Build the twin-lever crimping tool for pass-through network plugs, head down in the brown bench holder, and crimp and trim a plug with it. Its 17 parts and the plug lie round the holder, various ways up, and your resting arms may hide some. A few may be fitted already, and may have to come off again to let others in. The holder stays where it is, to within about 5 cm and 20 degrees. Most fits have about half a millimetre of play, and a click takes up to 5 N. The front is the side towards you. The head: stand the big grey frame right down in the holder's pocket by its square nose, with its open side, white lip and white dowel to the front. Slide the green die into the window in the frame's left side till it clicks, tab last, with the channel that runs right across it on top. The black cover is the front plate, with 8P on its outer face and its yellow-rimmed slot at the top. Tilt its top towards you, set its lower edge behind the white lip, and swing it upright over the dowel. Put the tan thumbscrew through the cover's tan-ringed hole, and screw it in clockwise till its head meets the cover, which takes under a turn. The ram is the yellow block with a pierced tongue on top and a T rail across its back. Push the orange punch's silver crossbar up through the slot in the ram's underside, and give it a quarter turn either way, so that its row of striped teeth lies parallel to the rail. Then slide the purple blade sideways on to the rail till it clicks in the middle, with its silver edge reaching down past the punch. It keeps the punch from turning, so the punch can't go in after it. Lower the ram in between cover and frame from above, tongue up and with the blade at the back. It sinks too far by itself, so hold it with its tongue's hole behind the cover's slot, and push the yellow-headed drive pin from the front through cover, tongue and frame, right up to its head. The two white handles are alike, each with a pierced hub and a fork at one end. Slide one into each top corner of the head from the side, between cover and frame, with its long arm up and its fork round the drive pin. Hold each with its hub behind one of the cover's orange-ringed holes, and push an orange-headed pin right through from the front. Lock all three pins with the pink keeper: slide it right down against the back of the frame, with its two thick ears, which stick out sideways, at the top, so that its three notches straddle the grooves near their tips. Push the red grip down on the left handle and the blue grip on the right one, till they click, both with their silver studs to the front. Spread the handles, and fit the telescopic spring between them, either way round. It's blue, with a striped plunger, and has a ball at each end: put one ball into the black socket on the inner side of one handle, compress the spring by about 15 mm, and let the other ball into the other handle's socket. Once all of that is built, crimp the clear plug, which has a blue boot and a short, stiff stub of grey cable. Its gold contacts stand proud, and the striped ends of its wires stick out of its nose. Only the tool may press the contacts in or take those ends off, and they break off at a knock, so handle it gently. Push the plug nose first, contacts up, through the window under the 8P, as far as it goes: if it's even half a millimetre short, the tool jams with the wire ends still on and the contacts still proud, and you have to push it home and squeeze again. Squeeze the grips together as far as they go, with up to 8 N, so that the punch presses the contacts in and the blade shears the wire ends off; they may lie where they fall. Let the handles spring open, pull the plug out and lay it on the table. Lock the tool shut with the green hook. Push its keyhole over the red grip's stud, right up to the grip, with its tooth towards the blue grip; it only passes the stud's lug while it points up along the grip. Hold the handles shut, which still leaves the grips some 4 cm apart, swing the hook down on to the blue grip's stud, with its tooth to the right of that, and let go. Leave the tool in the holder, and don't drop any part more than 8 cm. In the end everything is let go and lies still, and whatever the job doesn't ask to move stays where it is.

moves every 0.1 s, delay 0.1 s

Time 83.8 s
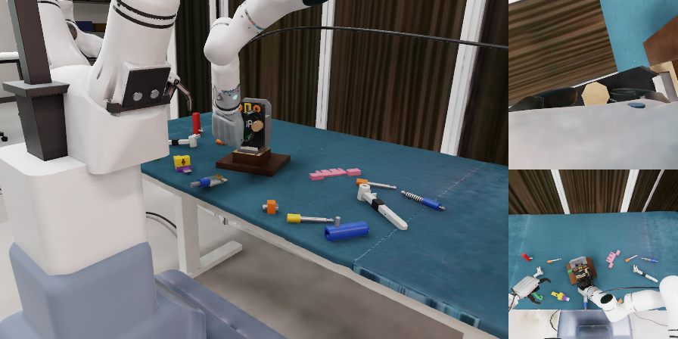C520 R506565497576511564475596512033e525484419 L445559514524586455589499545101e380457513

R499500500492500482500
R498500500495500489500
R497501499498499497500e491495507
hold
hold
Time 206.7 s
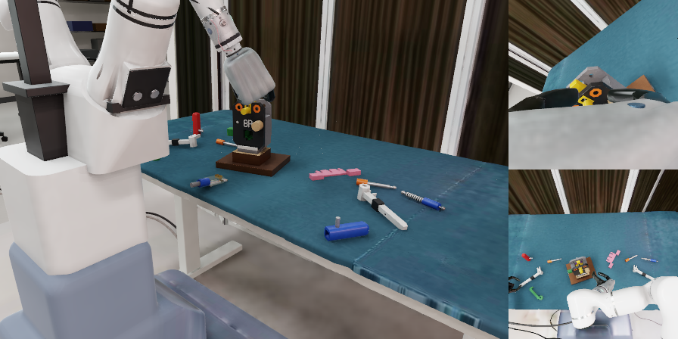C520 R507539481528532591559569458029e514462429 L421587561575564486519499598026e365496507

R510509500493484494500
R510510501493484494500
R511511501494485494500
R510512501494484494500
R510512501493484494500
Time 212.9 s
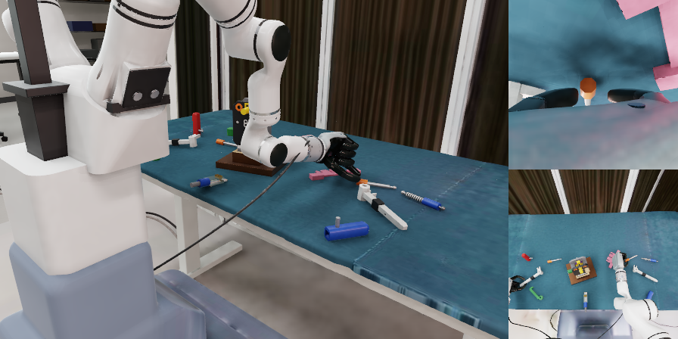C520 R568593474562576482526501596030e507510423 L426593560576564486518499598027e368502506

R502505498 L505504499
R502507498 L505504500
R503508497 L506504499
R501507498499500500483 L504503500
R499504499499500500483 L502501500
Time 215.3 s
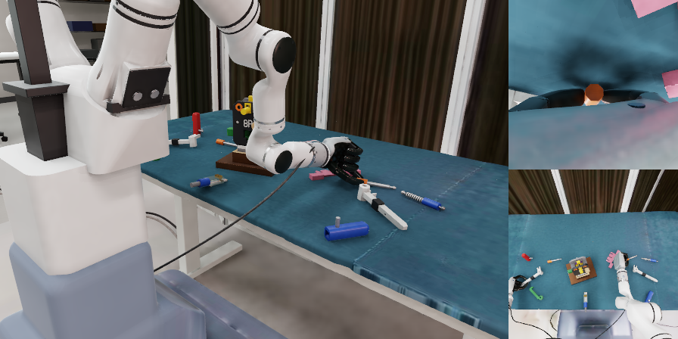C520 R570596473562576482527501596016e509513419 L429595559576564486518500598014e370504506

L500503499500500500484
L500502499500500501484
L500502499500500501491
L500502498499500500491
L500502498499500500491
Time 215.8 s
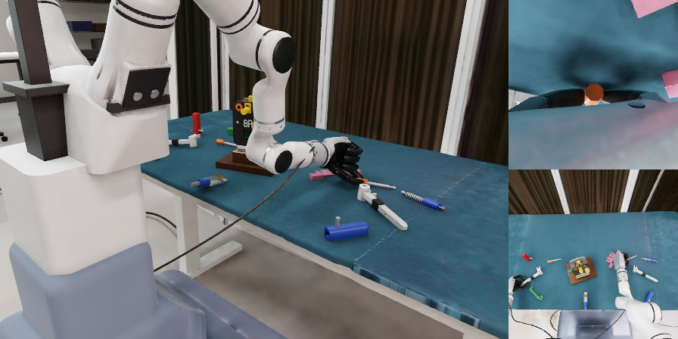C520 R570596473562576482527501596016e509513419 L429595560576564487518499598014e370505506

L500502498
L500502499
hold
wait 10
R500487500 L500488499
R500473500 L500475499
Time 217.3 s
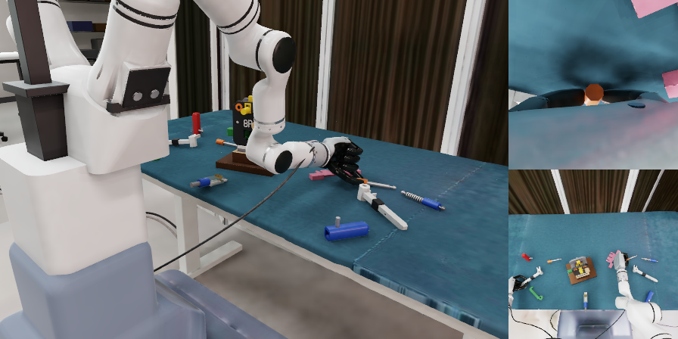C520 R570596472562577482527501596016e509512419 L429595559575564486518500598014e370504506

R502469505500499498490 L502469502503501500491
R505469510501499496490 L503470503506502500491
R499480511499497497490 L509475498509506502491
R496484514498495498490e505486504 L512478496512508504491
R499486512497493497490e507486502 L516478493514510505491
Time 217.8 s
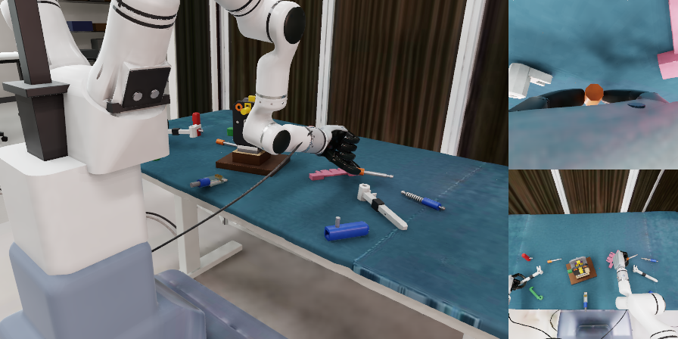C520 R567588473561577480524506597016e513502424 L431584557572569486525493597013e367495509

R503487508497493497490 L516479491514511506491
R506487502497494497490 L516478491514511505491
R508486501497494498490 L516478492514511505491
R510486500496493497490 L516478492515511506491
R510486500496493497490 L516478492515511506491
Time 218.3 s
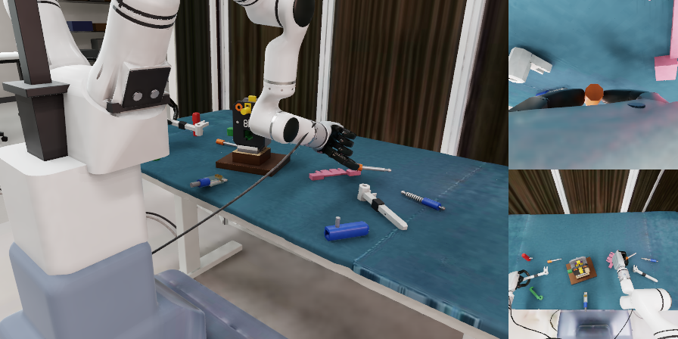C520 R567586473564575481513514598016e517495424 L439575552560579491546475585013e369492511

R508487499497493497490 L516479491514511505491
R508486499497492497490 L516479491514511505491
R505487501497492497490 L516478491514511505491
R504486503497493496490 L516478491514511505491
R496487508498493497490 L516478491515511505491
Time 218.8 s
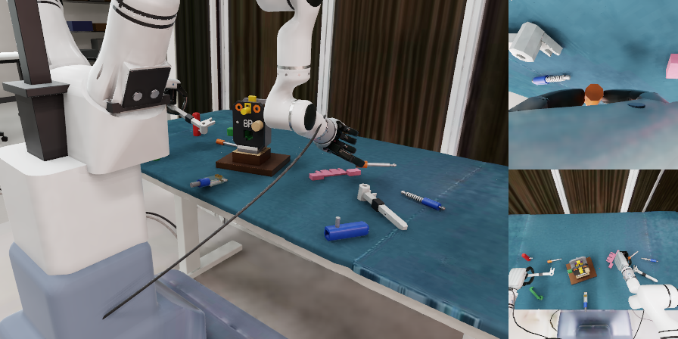C520 R568583470567572483501522597016e520489424 L447566546549587501565462566013e372487513

R492486511498493497490 L516479491515511505491
R490487512498493497490 L516479490514511505491
R491487512498493496490 L516478490514511506491
R491487512498493496490 L517478491514511506491
R490487512498493497490 L517478491514511505491
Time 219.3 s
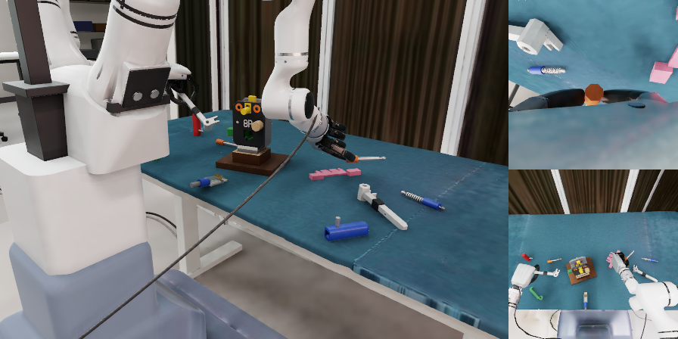C520 R562580473570570486490529595016e519484426 L455557541540591515581458540013e376481515

R490486512498493497490 L516479490514511505491
R489486511498493497490 L516479490514511506491
R489487511498493497490 L516479490514511506491
R490487510498493497490 L516478490514511505491
R490487510499493496490 L516479490514511505491
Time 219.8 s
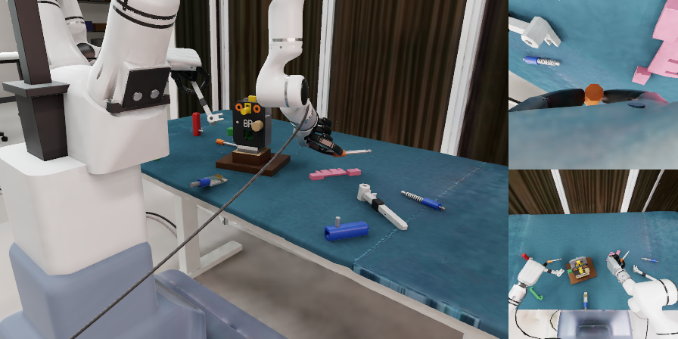C520 R555578475573568489480536591016e516479429 L463548535534589530591461512013e381472516

R489487510499492496490 L516479491514511506491
R488487510499492497490 L516479490514511506491
R489486510499493497490 L516478490514511506491
R488487509499493497490 L516479490514511506491
R487487509498492497490 L517479490515512506491
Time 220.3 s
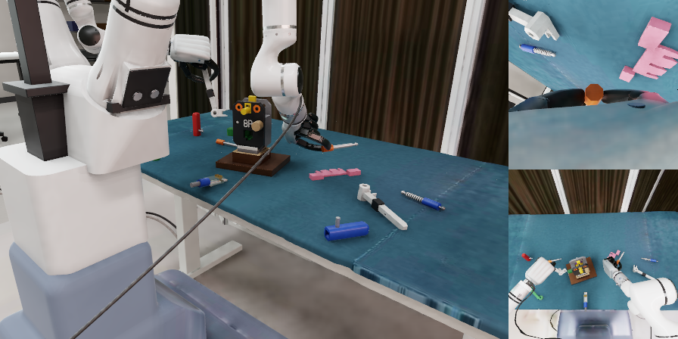C520 R548575477575565494471541586016e513474431 L471539529531584545595473485013e386461516

R488487509499492496490 L516479490514512506491
R489486509499493496490 L516478490514511506491
R487487507499493497490 L516478491515511505491
R487486508499492497490 L517479490514511505491
R487487507499492497490 L510486495508506503491
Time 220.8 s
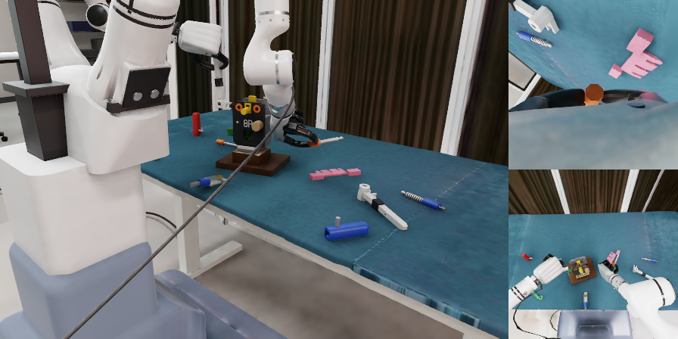C520 R540572477578563499462548579016e510469433 L479531523532574559592491461013e391450512

R488487508500492497490 L504492499503502500491
R487488507500492497490 L501497501
R486487506499492496490 L501497501
R485487506499492496490 L501497501
R485487506500492497490 L501497501
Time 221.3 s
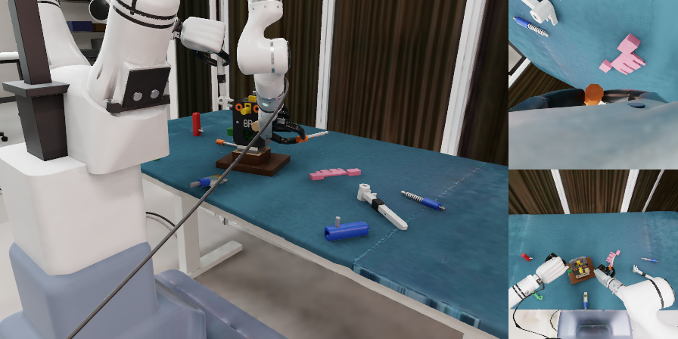C520 R532569477579561506454553571016e506464434 L481528522533572561590495457013e393447511

R486487505500492497490e496489499 L500498501
R487487505500492497490
R486488505500492497490
R484488504499491497490
R488487507499491497490
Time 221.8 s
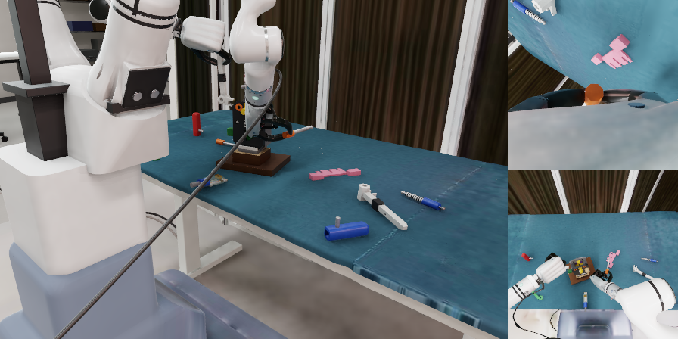C520 R524566476580558514447558562016e503460434 L481528522534571561590495457013e393447511

R493487511500492497490
R496487514500492496490
R496487516500492497490
R491482516501492497490
R487479514501493497490
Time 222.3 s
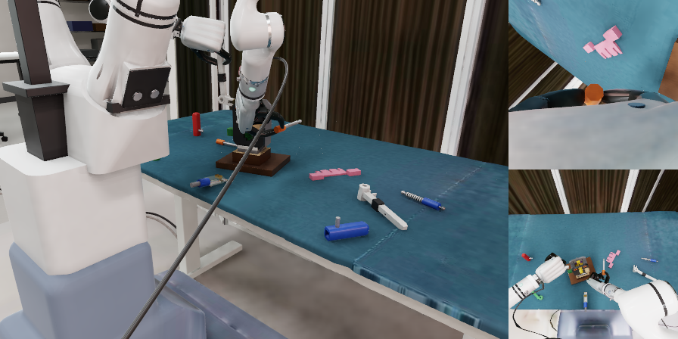C520 R519562479580557522441562552016e500453433 L481528522534571561590495457013e393447511

R479475513500493497490
R474472514500492497490
R479477513501494498490
R480477512501494498490
R476474511501493498490
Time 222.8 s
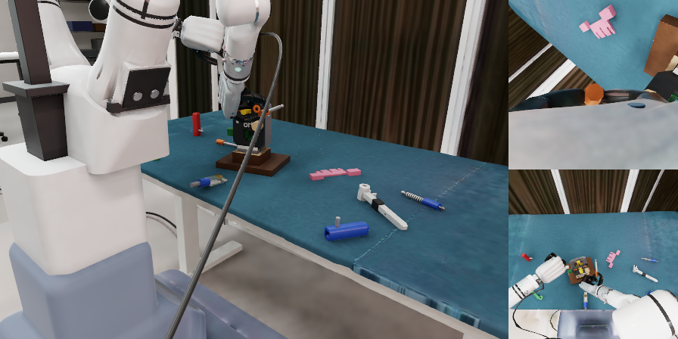C520 R509553482579555528439566543016e492443431 L481528522534571561590495457013e393447511

R481479512502494498490
R479482509501494498490
R472482506500493498490
R478484509502494498490
R478495505502494498490
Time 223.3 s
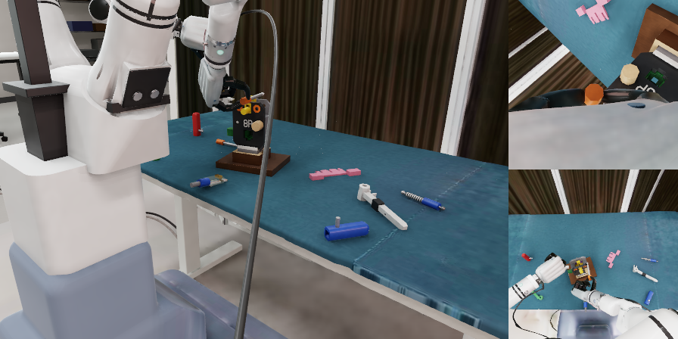C520 R498546483577553535437569535016e485435427 L481528522534571561590495457013e393447511

R473501500500494498490
R471502499500494499490
R477502502501495499490
R481504502501496499490
R484503503502496499490
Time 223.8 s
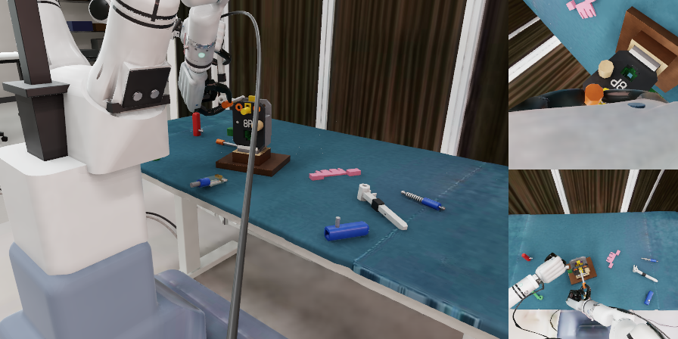C520 R487548481576552539436571529016e476436428 L481528522534571561590495457013e393447511

R491504505502497500490
R496505506
R497505507
R497504506
R497503507
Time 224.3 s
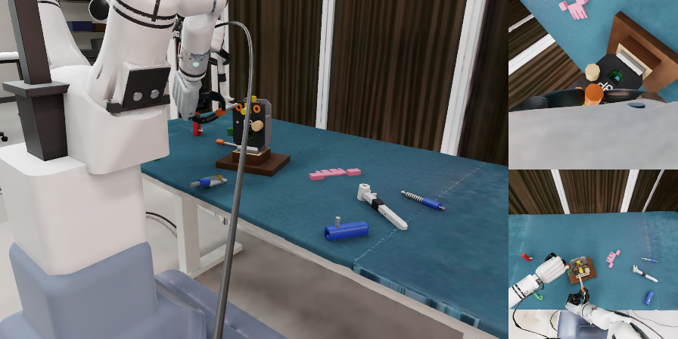C520 R484553480575552541436572526016e473440431 L481528523534571561590495457013e393447511

R498502507
R498502507503499500490
R498501507
R498498507
R499496508
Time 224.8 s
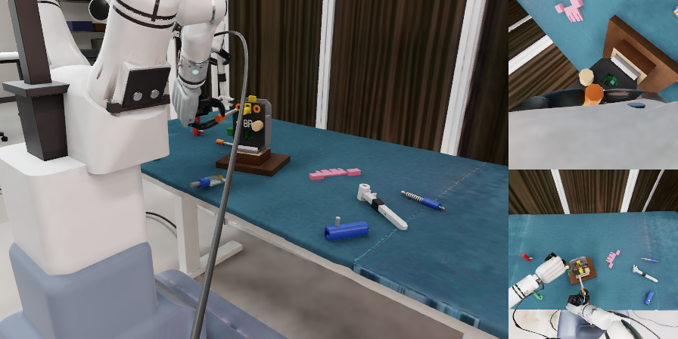C520 R484556480575552541436572526016e472444433 L481528523534571561590495457013e393447511

R498495508
R498495508
R498495507
R498495507
R499496505
R500497504
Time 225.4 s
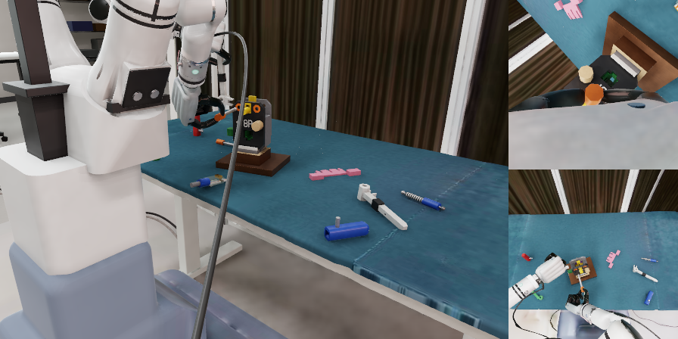C520 R483555481575552542435571527016e472444433 L481528523534571561590495457013e393447511

R500498502
hold
hold
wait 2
L506501497500501501491
L512501494
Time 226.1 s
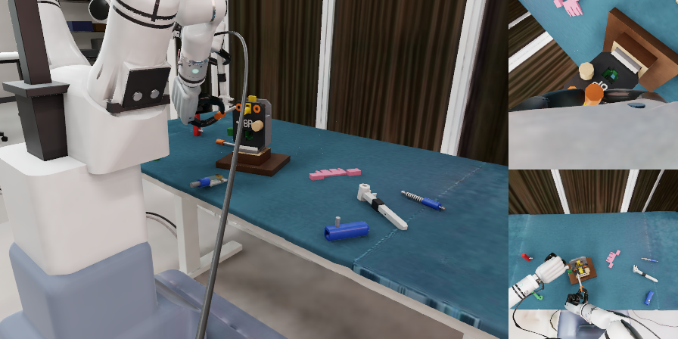C520 R483555481575551543435571528016e472444433 L481528523533571561590495457013e393447511

L514501491
L512501490499502500491
L508503488
L506501487
L508502487
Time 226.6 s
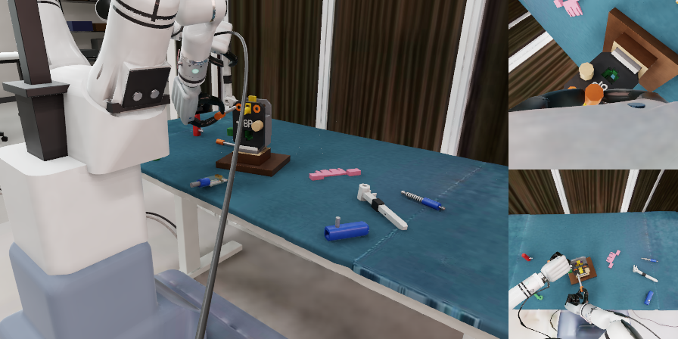C520 R483555481575551543435571528016e472444433 L485529520533572561590496456013e396447511

L510501490
L509501493
L508501495
L508502495
L509501495
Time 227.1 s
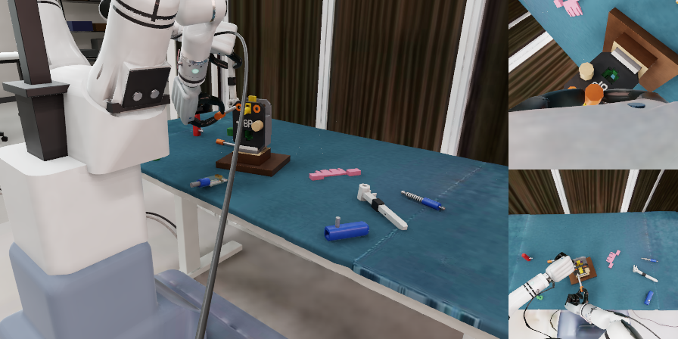C520 R483555481575551543435571528016e472444433 L488530517533572561590496456013e399448511

L509501495
L507500496
L504500497
L502500498
L502500498
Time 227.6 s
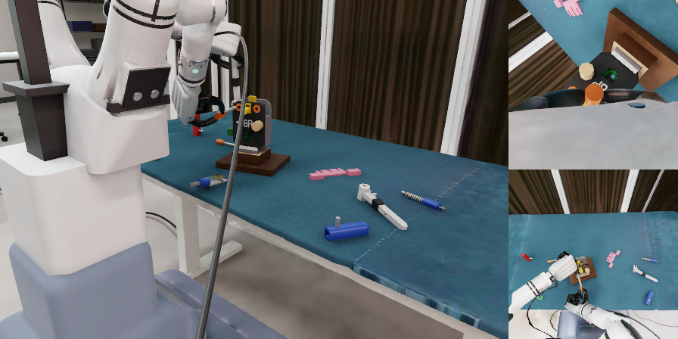C520 R483555481575551543435571528016e473444433 L491530516534572561590496456013e401449512

L502500498
L501500498
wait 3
R501500503500500502490 L504501497
R501500504499499505490 L508501496
R502500504499499504490 L506501497
R502500503500499503490 L505501498
R501501503500499504490 L506502498
R501501504500499505490 L507502497
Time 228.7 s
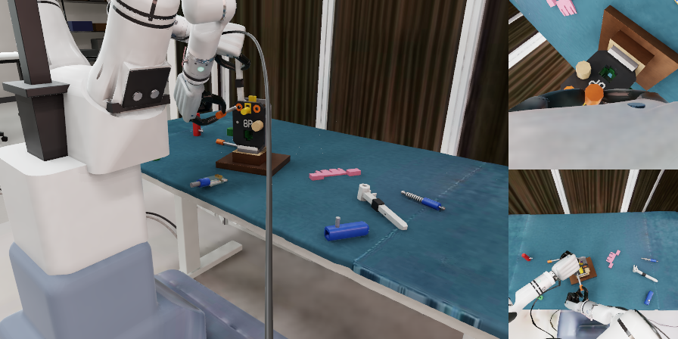C520 R484555483571555544431567526016e479443433 L494530515534572561589495455013e404450512

R501500505499499506490 L503501498
R502500505499499506490
R502499504500499503490
hold
hold
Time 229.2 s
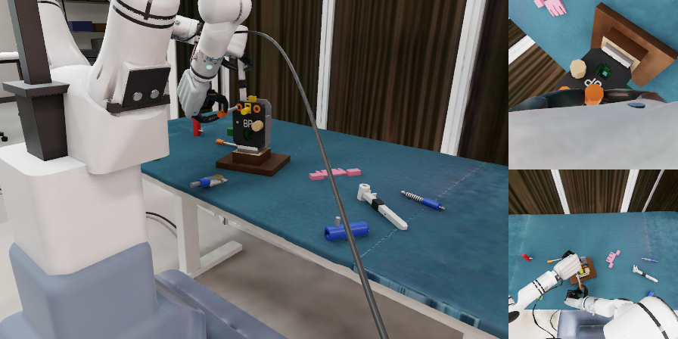C520 R485555485566561544426562525016e488443432 L495531514534572561589495455013e405451512

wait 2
R501500502
R503500504
R503500506
R503500507
R502500505
